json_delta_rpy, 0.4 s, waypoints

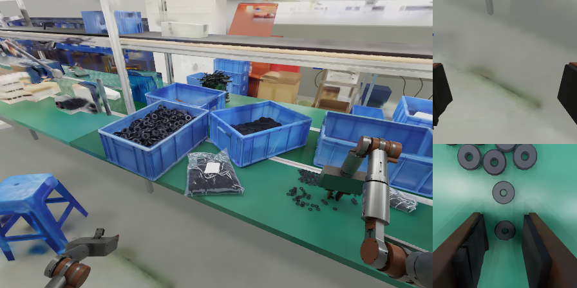R 743 -470 15, 19 -6 -98, -31 -95 0, 24. L 665 461 -161, 74 1 -67, 2 -100 0, 72. Base. Camera 144 2 633, 85 0 -53, 0 -100 0

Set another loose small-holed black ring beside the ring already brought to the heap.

{"right": {"position": {"x": -2.2, "y": 0.9, "z": 0.5}, "rotation": {"roll": 0.2, "pitch": 0.5, "yaw": 0.0}, "grip": 0.09}, "left": {"position": {"x": 0.2, "y": 0.0, "z": 0.2}, "rotation": {"roll": 0.0, "pitch": -0.1, "yaw": 0.0}}, "base": {"forward": -0.2, "left": 0.0, "turn_left": 0.0}}
